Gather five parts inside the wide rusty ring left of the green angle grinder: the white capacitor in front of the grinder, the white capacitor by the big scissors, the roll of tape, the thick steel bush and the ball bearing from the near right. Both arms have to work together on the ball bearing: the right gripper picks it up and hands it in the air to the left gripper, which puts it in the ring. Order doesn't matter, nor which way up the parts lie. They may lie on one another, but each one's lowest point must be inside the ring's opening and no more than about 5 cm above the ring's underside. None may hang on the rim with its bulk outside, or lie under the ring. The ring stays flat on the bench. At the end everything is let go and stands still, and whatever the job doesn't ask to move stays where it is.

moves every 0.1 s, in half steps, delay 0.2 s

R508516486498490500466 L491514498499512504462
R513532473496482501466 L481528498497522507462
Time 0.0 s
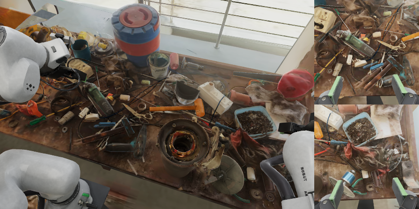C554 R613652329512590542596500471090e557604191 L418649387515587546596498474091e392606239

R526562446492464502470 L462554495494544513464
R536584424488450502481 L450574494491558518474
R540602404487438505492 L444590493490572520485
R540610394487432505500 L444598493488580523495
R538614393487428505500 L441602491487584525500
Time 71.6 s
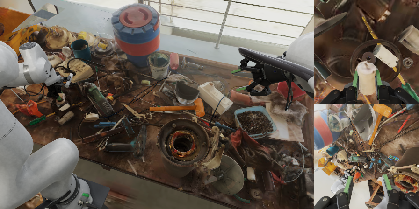C554 R568637374445575537529559424058e582580232 L362729423501600499501499400032e383590335

L501524494502498502514
L501514496502500502510
L499506496502500502510
L499502494
L499502494
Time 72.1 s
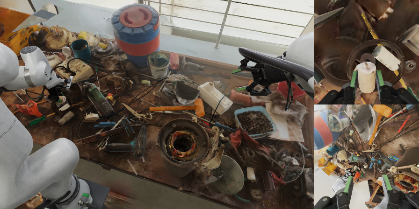C554 R568637374445575537529559424058e582580232 L361733423501600499503499400040e382591337

L499502494
L499502494
L499502494
L499502494
L499500494
L501500494
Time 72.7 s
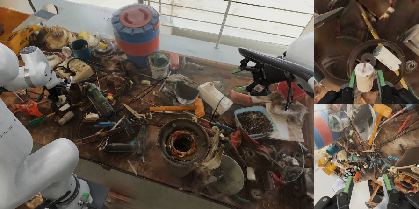C554 R568637374445575537529559424058e582580232 L361733423501600500503500400042e382591337

L501474494
L501450494
L504406489
L511366482
L529348462496500499533
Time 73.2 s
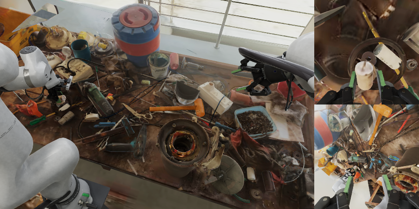C554 R568637374445575537529559424058e582580232 L361731423500600501503501400042e383590335

L541346441496502499533
L546380432496504499531
L545414426498504498521
L533454441498502498511
L524480457
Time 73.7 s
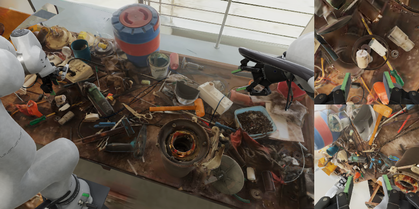C554 R568637374445575537529559424058e582580232 L364708420499600501504501400069e395582323

L517492470497502494500
L515498481497502494500
L514498487497504494500
L512496489497504494500
L510494490497504494500
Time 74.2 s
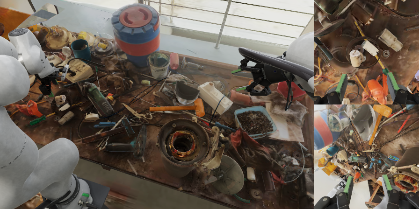C554 R568637374445575537529559424058e582580232 L366705415498600501504501400076e401580317

L510494490497502494500
L510494490497502494500
L510494490497502494500
L510494490497502494500
L510494490497502494500
L510494490497502494500
L509494492
L505494495
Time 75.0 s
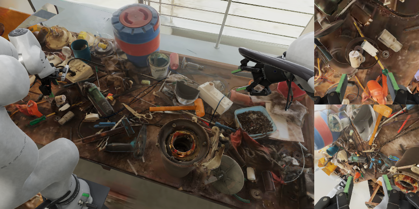C554 R568637374445575537529559424058e582580232 L367705414499600501503501400076e401580317

L504494497
L502496498
hold
hold
hold
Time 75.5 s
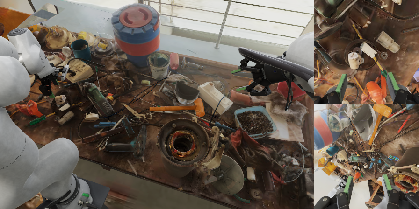C554 R568637374445575537529559424058e582580232 L368704414500600500503500400076e402580316

hold
hold
hold
hold
hold
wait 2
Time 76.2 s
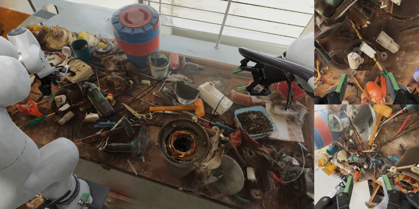C554 R568637374445575537529559424058e582580232 L368704413500600500503500400076e402580316

hold
hold
hold
hold
hold
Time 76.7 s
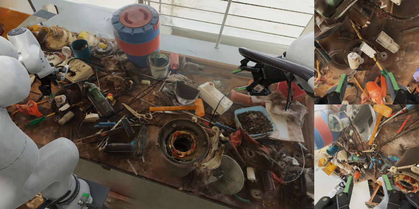C554 R568637374445575537529559424058e582580232 L368704413500600500503500400076e402580316

done
